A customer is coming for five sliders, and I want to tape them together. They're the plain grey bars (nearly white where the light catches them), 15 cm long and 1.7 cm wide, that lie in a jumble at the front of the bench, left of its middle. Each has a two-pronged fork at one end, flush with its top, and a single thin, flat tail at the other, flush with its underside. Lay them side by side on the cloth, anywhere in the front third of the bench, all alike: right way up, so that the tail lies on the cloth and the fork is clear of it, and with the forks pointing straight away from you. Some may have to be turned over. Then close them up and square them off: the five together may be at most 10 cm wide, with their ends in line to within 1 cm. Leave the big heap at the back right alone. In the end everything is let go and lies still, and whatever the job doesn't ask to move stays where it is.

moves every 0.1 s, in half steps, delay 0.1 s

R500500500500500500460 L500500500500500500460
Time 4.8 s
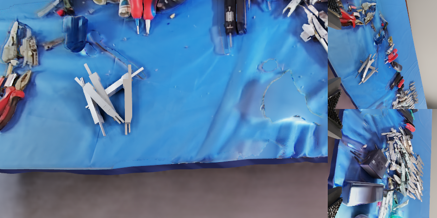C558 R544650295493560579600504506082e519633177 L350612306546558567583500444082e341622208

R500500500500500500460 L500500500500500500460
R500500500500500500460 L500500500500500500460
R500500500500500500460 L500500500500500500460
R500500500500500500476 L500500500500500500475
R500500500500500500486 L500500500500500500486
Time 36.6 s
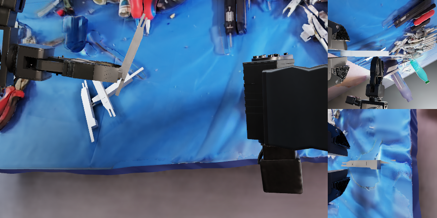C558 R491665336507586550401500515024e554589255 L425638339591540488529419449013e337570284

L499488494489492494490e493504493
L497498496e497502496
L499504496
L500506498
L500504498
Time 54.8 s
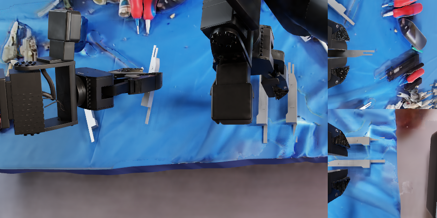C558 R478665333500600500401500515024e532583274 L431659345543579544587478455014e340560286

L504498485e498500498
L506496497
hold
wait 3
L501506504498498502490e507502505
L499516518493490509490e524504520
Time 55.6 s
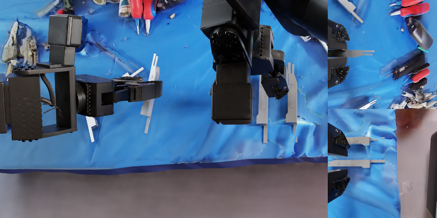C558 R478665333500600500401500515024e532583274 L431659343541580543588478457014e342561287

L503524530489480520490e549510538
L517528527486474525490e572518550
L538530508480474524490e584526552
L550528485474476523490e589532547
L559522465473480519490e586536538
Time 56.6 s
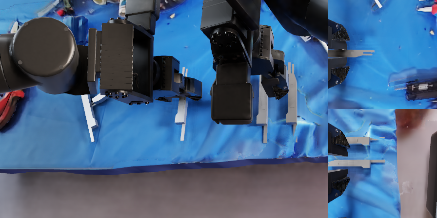C558 R478665333500600500401500515024e532583274 L443668340504597524599499487014e367570301

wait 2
L500508502e502504500
L500524502e504512501
L500528498502500500490e504514501
L497518496e502508500
L499506496
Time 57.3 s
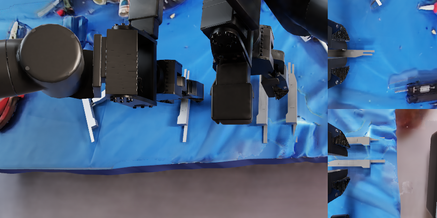C558 R478665333500600500401500515024e532583274 L443672340504597525599499487014e368571301

hold
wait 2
L500502500500500500514
L500502500500500500512
L500502500500500500510
hold
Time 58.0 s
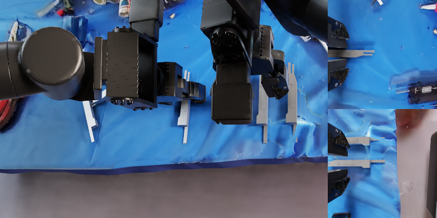C558 R478665333500600500401500515024e532583274 L443672340504597525599499487023e368572301

hold
hold
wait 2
L500488500
L500476500
L502466502
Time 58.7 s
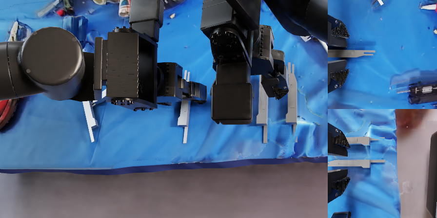C558 R478665333500600500401500515024e532583274 L443671340504597525599499488024e367571301

L501464504
L500468502
L500480502
L502492500
hold
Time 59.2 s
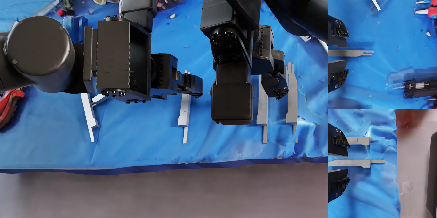C558 R478665333500600500401500515024e532583274 L443666340504597525599499487025e364568300

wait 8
L475500506498496502500e487498496
L410502518492482503500e450492482
L337504522485466507500e411488465
L293506512481456505500e389490446
L296506495480456501500e389492434
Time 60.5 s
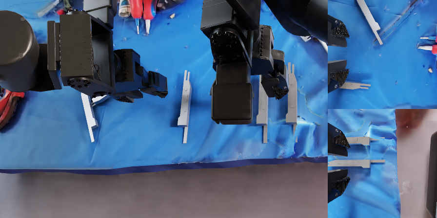C558 R478665333500600500401500515024e532583274 L415666342497599516600502508025e353567295

L332504480482462499500e407496435
L395502480487474498500e443500455
L458502491496488499500e476500480
L491502497
hold
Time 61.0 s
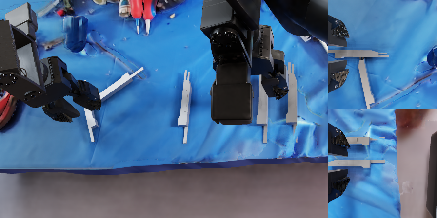C558 R478665333500600500401500515024e532583274 L392666339496600506596502526025e338566285

hold
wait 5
L500510500e502504502
L502532500499500496500e505512503
L500542498e505514505
L495526495e503510504
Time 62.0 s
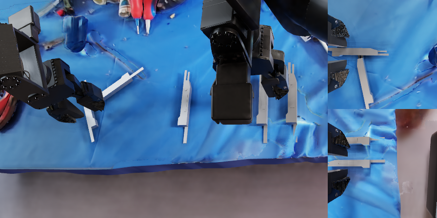C558 R478665333500600500401500515024e532583274 L392671339498600506596500527025e338567285

L499508496
hold
hold
hold
L500502500500500500475
L500500500500500500475
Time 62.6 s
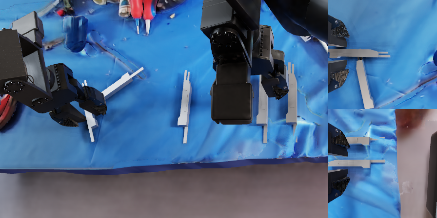C558 R478665333500600500401500515024e532583274 L392672339498600506596501527018e338568285

L500500500500500500483
L500500500500500500485
L500500500500500500485
L500500500500500500485
L500488500
L500476500
L502468502
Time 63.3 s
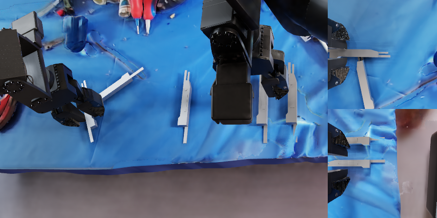C558 R478665333500600500401500515024e532583274 L392670339497600506596501527016e338568285

L503466504
L502476502
L502488502
hold
hold
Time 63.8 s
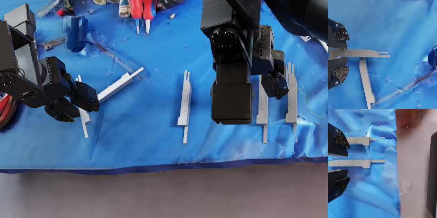C558 R478665333500600500401500515024e532584274 L392665339498600506596501527016e337566284

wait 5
R467492500500500512500e500506498
R393466502504502544500e503520493
R317418508506506580500e508538486
R294360516509510600500e511548480
R326316526512512603500e512550476
R385314528511512589500e512544476
